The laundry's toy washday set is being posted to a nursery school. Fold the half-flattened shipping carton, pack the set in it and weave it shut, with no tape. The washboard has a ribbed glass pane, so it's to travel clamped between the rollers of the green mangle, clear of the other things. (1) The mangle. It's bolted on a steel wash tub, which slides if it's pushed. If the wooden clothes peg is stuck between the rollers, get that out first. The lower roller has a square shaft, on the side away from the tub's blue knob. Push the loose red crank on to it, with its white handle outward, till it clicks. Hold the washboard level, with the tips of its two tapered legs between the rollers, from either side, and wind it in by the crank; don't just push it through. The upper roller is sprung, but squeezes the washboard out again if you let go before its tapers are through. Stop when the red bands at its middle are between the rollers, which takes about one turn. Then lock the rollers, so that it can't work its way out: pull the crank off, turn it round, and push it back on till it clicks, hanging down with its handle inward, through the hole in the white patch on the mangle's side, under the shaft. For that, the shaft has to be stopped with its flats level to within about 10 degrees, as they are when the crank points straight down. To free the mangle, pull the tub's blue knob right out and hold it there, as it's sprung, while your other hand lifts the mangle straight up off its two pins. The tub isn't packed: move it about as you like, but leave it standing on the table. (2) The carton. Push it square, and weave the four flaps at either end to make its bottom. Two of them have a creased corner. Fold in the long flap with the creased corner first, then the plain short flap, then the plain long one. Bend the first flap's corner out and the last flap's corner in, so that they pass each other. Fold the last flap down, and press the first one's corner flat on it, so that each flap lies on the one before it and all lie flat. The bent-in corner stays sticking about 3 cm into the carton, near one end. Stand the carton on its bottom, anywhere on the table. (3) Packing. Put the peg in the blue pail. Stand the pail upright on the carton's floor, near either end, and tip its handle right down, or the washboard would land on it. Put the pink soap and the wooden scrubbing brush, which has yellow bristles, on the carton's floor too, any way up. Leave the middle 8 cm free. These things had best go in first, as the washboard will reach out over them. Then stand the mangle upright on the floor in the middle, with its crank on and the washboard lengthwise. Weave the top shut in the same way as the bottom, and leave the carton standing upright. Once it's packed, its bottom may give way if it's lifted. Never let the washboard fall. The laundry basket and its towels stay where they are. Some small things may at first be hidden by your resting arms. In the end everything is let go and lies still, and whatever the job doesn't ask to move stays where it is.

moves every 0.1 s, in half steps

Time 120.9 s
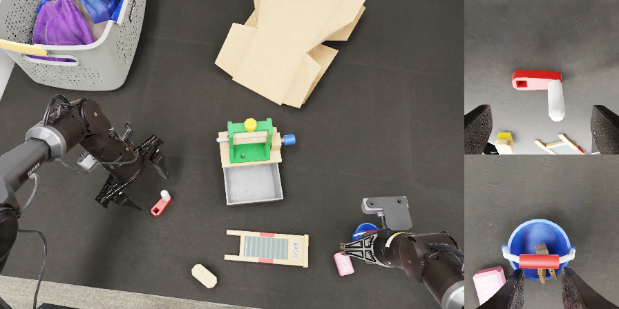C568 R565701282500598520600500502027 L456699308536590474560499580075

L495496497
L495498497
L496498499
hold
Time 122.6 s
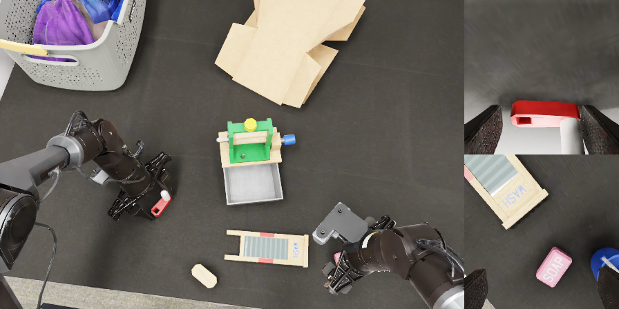C568 R546693276484598507565505575084 L458712304535590473560501580055

R423516526513414508500 L504506499502500498481
R423516524514414510500 L504506499500500500481
R419518525514418510500 L502506500500500500481
R413518525513424508500 L502506500500500500490
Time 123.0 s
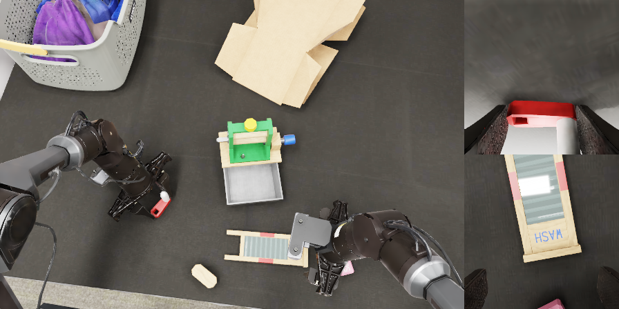C568 R533697278477597501522504597084 L458712304535590473560500580051

R439510522511452506500 L502506500502502500490
R466502517509476505500 L502506500502502500490
R488498512507492503500 L502506500
R494496511 L502506500
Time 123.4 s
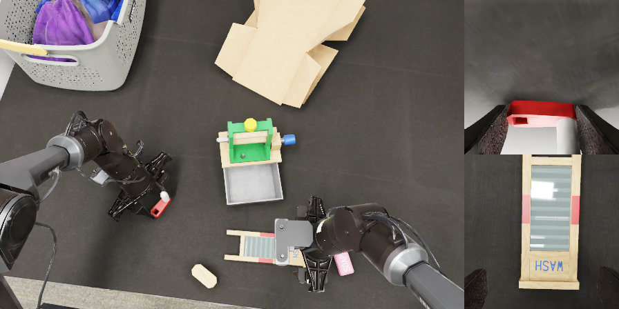C568 R528699279475597499507502600084 L458712304535590473560500580051

R496496511 L502506500
R496496511 L502506500
R496496511 L502506500
R496494511 L502504498
R496496511 L502504498
R496496511 L502504498
R496496511 L502504498
R496494511 L502504498
R496494511 L502504498
R497496509 L502504498
R497496509 L502504498
R497496509 L502504498
R497496507 L502504498
R497496507 L502504498
R497496507 L502504498
R497496507 L502504498
R497496507 L502504498
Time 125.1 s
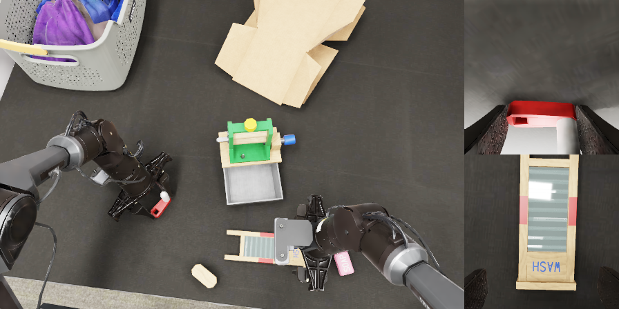C568 R528698280475597500506501600084 L458712304535590473561500580051

R497496507 L502504498
R499498504 L502504498
L502504498
L502504498
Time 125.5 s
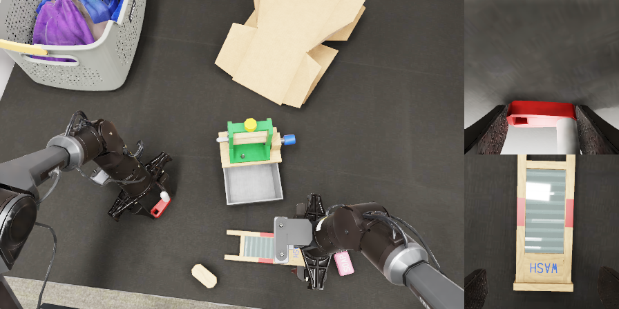C568 R527698281474597501506500600084 L458712304535590473561500580051

L502504498
L502504498
R496532503500502500500 L504468499
R492566503 L506432501
R492578501 L507430509515512506490
R491574497498502498500 L506442515532526511490
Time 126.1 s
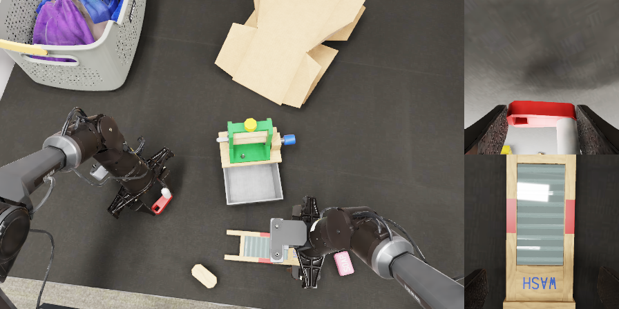C568 R526707282474597502507500600084 L460705304534591476564497577051

R493548497 L505464517547542517490
R493532497 L503476520558550520490
R497518494500500500493 L501482522562554519490
R501512492498500500493 L502482524562558519490
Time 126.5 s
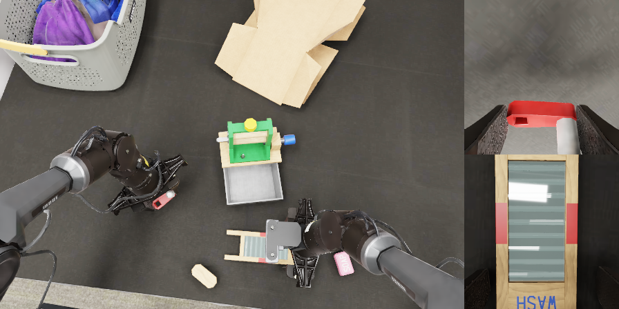C568 R525712283474596503508499600080 L462702306520598496583485554051

R502508490498500498481 L505482530561560517490
R502506490498500498481 L507480531561562515490
R505506491498500498481 L509478533561564513490
R505506491498498498481 L511476533560564511490
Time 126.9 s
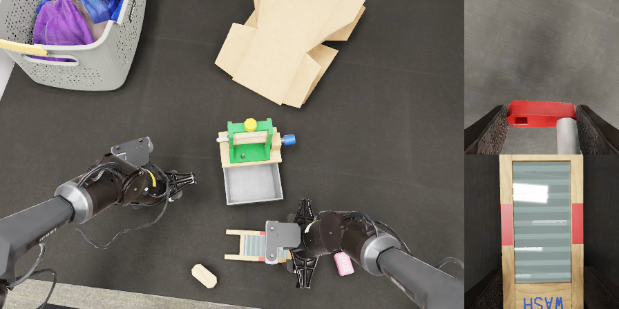C568 R525712282474596503508499600060 L463701309515597522597482516051

R505506491498500498481 L513474534560566507490
R505506491498500498490 L517472534559568505490
R505506493498500498490 L522470535559570503490
R505506493498500498490 L526468535559574501490
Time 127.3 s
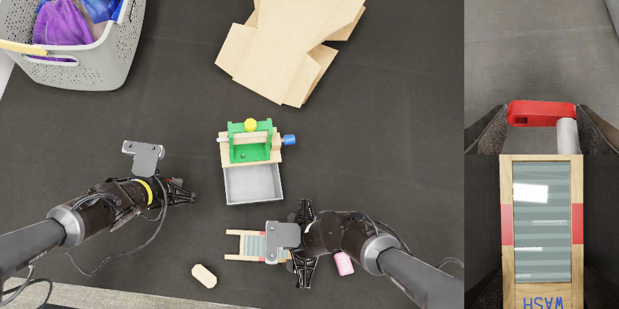C568 R525712282474596503508499600060 L465700313524587542595487473051

R505506491 L528466536556574497490
R505506491 L528466536554572494490
R505506493 L530464536549572488490
R505506493 L529468532546574485490
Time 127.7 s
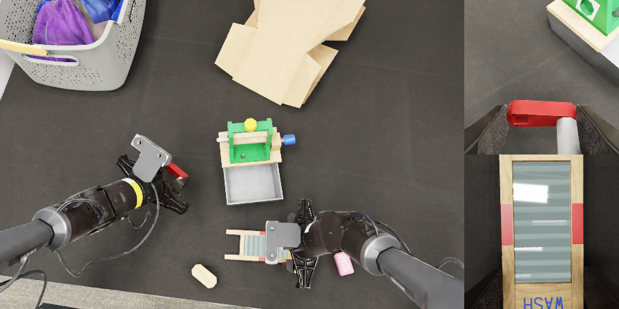C568 R525712282474596503508499600060 L469696318547572551575497434051

R505506491 L531470528540576482490
R505506491 L530472526537578478490
R505506493 L530470526535578474490
R505506493 L528468524534580473490
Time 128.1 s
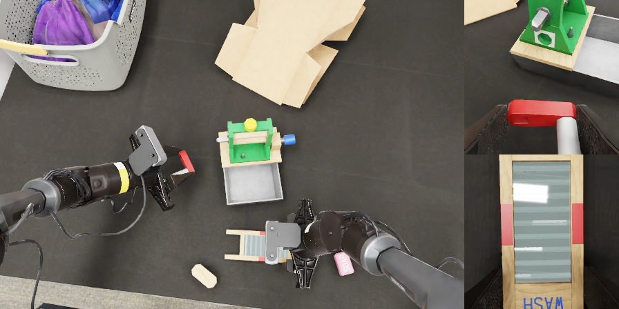C568 R525712282474596503508499600060 L474694322575556536541504409051

R505506491 L528468526531568475490
R503506493 L526468526529558479490
R505506493 L515476520521536489490
R505506493 L506484511511518494490
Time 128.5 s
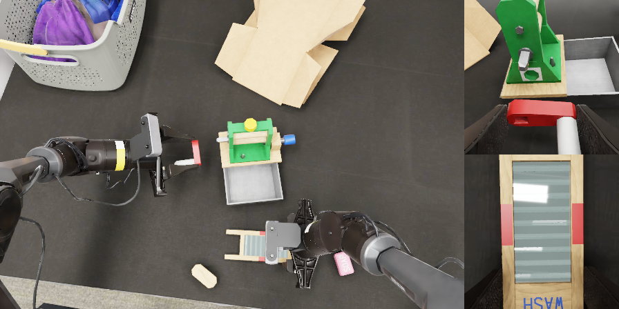C568 R525712282474596503508499600060 L478690326588543519514513402051

R505506491 L499490506506506499490
R505506491 L495492507
R505506493 L495492509
R505506491 L495492509
R505506491 L495492509
R505506493 L495492509
R505506493 L495492509
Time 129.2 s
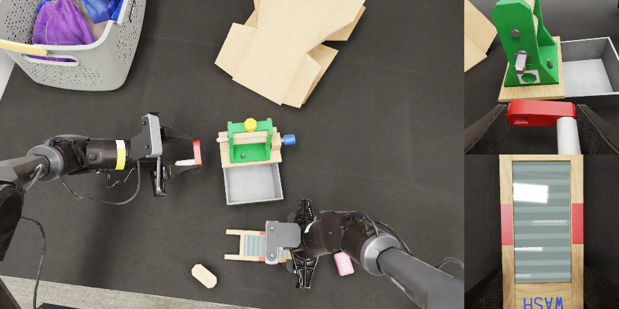C568 R525712282474596503508499600060 L479690326589543517512514402051

R505506491 L495492509
R505506491 L497494507
R505506493 L498496502
R505506493 L498496502
R505506491 L498496500
R505506491 L498496500
R505506491 L500496500
R505506493 L500496500
R505506491 L500496500
R505506493 L500496500
R505506493 L500496500
R505506493 L500496500
R503506493 L500496500
R503506491
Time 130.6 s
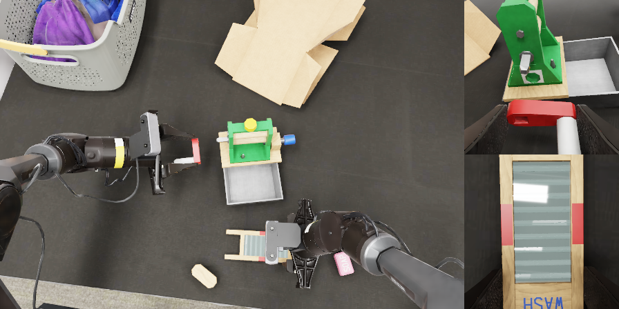C568 R525712282474596503508499600060 L478690326589543518512515402051

R503504493
R505504493
R503504493
R503506493
R503476491 L519502505511500504490
R503448491 L540502508524502509490
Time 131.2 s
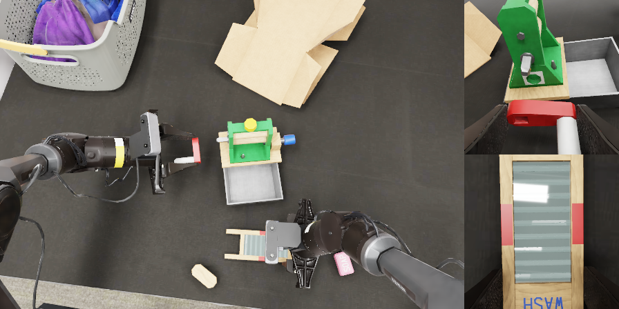C568 R525710282474596503509499600060 L479689327588543519512518402051

R501428494498504500490 L544504511524502509490
R497422496500508500490 L542504512515500506490
R496428501497534496490 L524502512507496503490
R496436503493558493490 L512504510
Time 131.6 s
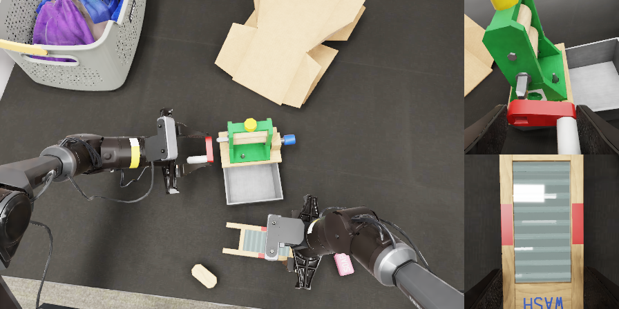C568 R524700282475597505520500598060 L485689327588544521509527404051

R493442505493576493490 L505506507
R491446507495582493490 L503506506
R484450513497584494490 L503506506
R478452517499586496490 L503506506
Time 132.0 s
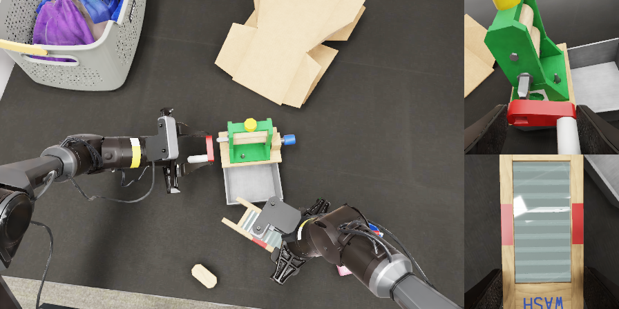C568 R522693282481598510556502583060 L485689327587544521510527404051

R471458521501586496490 L503506506
R467462521504586497490 L503506506
R467470521506588499490 L503506506
R467476521508588499490 L503504504
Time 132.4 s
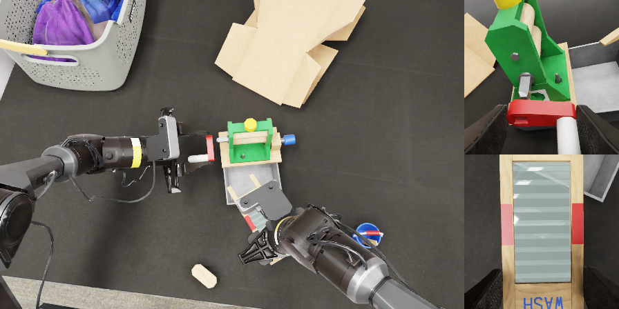C568 R515688284491598518591500542060 L485689328587544522510527404051

R467478525510572500490 L500504502
R468476527510556502490
R479480534508532501490
R488486538506516499490
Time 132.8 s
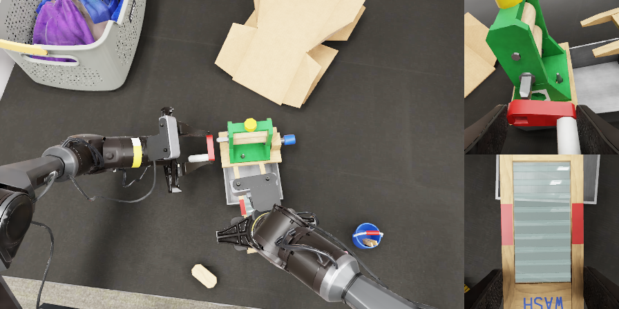C568 R509685288496597524599501514060 L485689328587544522511527404051

R496490529504506497490
R503492518
R508492511
R507492509
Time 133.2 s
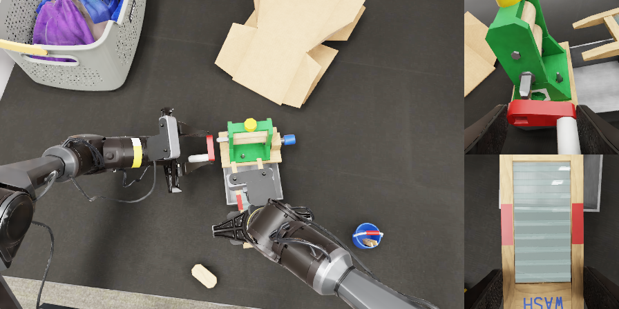C568 R508685290496597524599500513060 L485690328587544522511527404051

R508492511
R508490511
R507492509
R505492509
R505490509
R505490509
R505492509
R505492509
R505492509
R505492509
R505492509
R505492509
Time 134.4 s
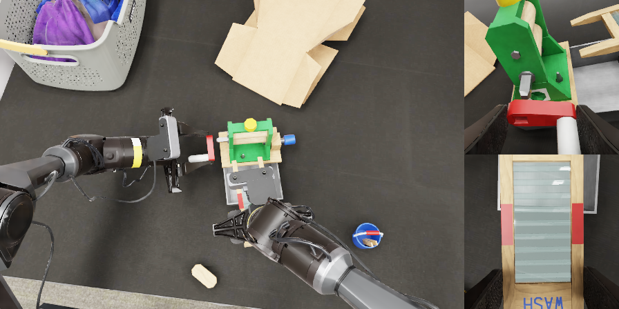C568 R509685290497597525599500513060 L485690328587544522511527404051

R505496505
R505498503
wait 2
L506500501
L510502500498502500490
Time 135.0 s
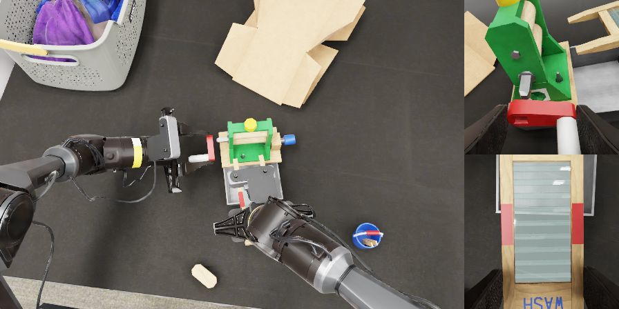C568 R509685291497597525599499513060 L485690328587544522511527404051

L516500502
L521498503
L523498503
L523498503
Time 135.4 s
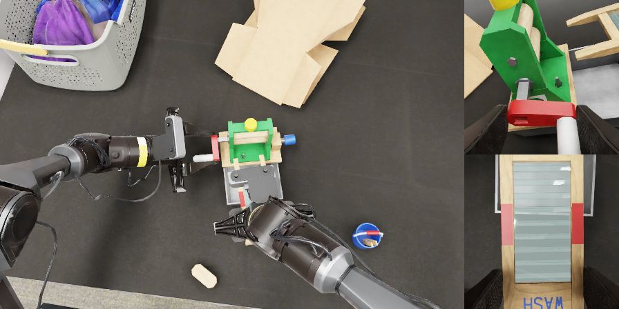C568 R509685291498597525599499513060 L488690328587544522510528404051

L525498502
L527500502
L521502503
L519502503
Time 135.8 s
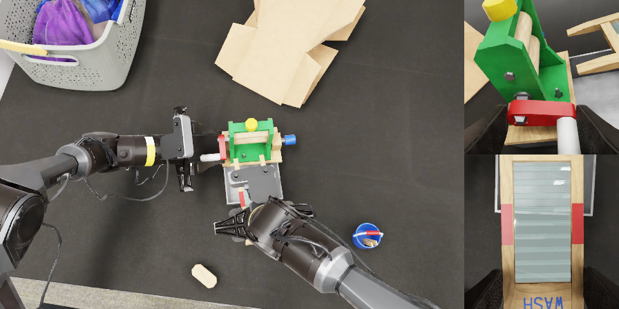C568 R509685291498597525599499513060 L491690328587544521509528404051

L519502503
L517502504
L510502502
L507502503
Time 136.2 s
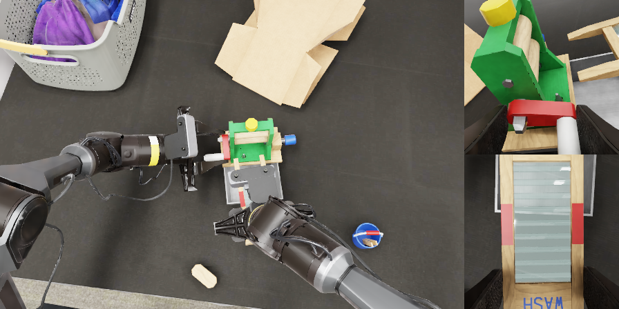C568 R509685291498597525599499513060 L493690329587544521509528404051

L507502503
L507502503
L507502503
L507502503
L507502503
L507502503
L504502501
hold
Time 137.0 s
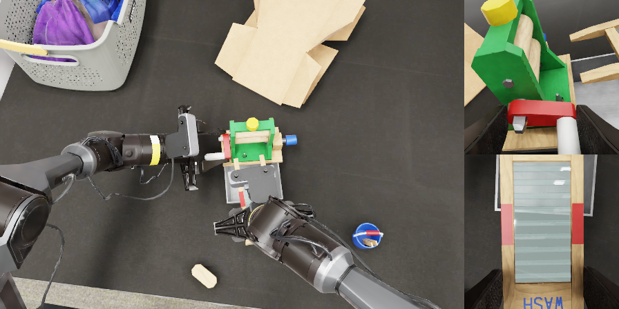C568 R509685291498597525599499513060 L493690329587544522510527404051

hold
hold
R499498506504508501490 L502502500500500500520
R498498512507516503490 L502502500500500500520
R496498517507514503490 L500500500500500498513
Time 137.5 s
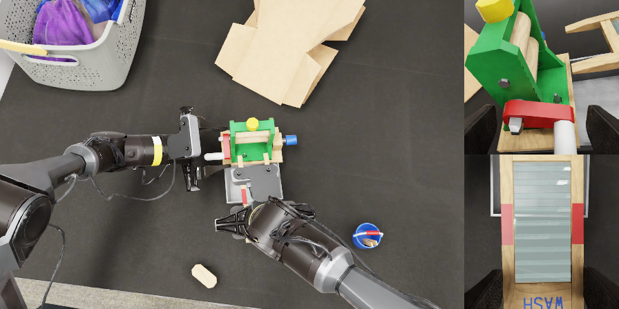C568 R510684292499596527600499507060 L494691329587545521510527404069

R493500517505506503490 L494494501
R491500520 L463494498
R491502520 L441494495
R491502518 L440494493
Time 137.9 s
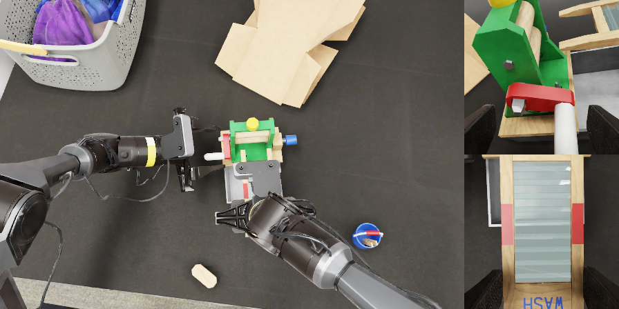C568 R510684294499596528600499504060 L489692329587545522512525404069

R490502516 L445490486504504501500
R490502516 L453486481506504501500
R490502514 L456484478508506501500
R490502512 L469486481508506501500
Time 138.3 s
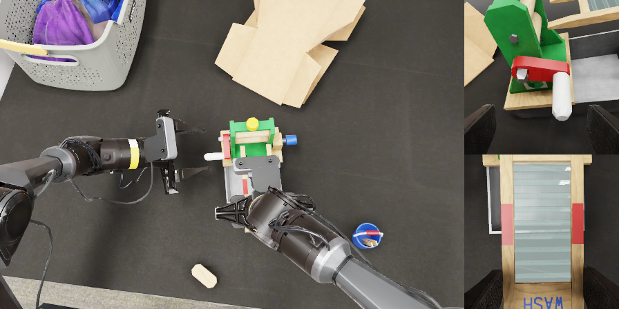C568 R510684296499596529600500505060 L483691328586546523512526404069

R490502514 L481486479517504507490
R490502516 L490484475526502512490
R490504514 L493486479526500512481
R492504511 L497488482524500511482
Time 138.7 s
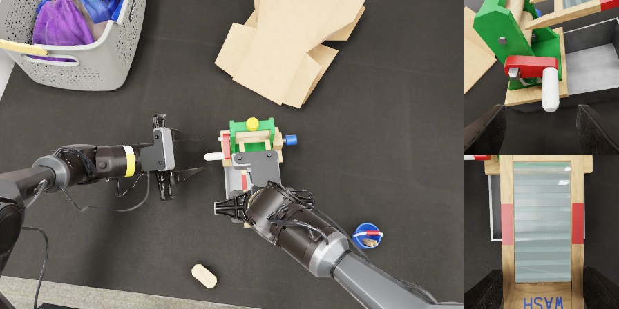C568 R510684298499596529600500505060 L481690325583548527509537407049

R492504511 L498488484522498511489
R492504511 L500486484524498511500
R492504511 L500486484524498511500
R493504507 L498488488517500507500
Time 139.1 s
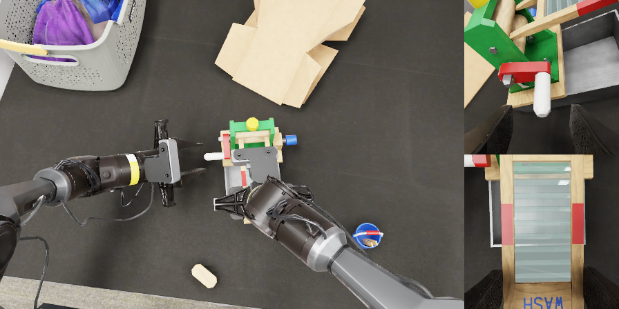C568 R509684300499596529600499505060 L482689323580550533508547412043

R493502505 L497492492511500504500
R492502503 L495492495
R492502501 L495492495
R492502501 L495492495
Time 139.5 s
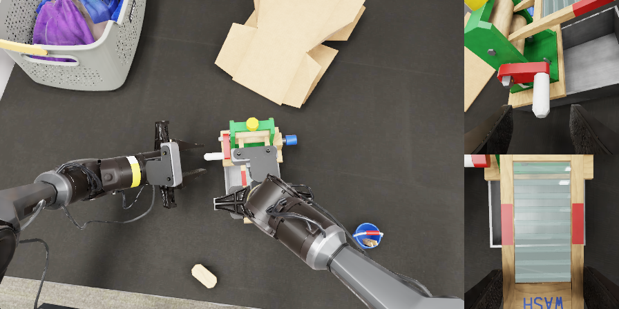C568 R510684300499596529600499505060 L482689323579551535507549413043

R492502503 L495492495
R492502501 L495492495
R492502501 L495492495
R492502503 L495492495
R492502501 L495492497
R492502501 L496494499
